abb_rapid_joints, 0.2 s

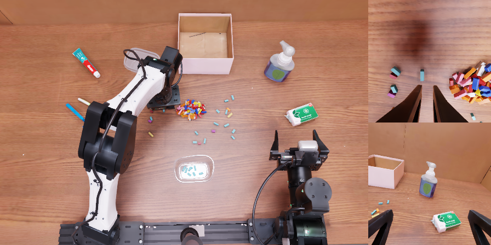R joints -3 1 0 -5 2 -12, 242 -269 178, 99 -9 -10, -7 -98 21, 91. L joints -22 127 96 -59 1 -28, 392 89 40, 1 -2 -100, 10 -100 2, 14. Camera 24 31 909, 34 0 -94, -2 -100 0
T_ROB_R: MoveAbsJ [-2.8,1.0,-0.1,-4.7,1.8,-11.8], vmax, fine, tool0;
T_ROB_R: g_MoveTo 91.0;
T_ROB_L: MoveAbsJ [-21.6,127.2,96.4,-58.7,0.6,-27.7], vmax, fine, tool0;
T_ROB_L: g_MoveTo 14.5;

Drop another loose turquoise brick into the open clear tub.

T_ROB_L: MoveAbsJ [-21.4,127.1,96.9,-58.8,0.1,-27.8], vmax, fine, tool0;
T_ROB_L: g_MoveTo 15.5;
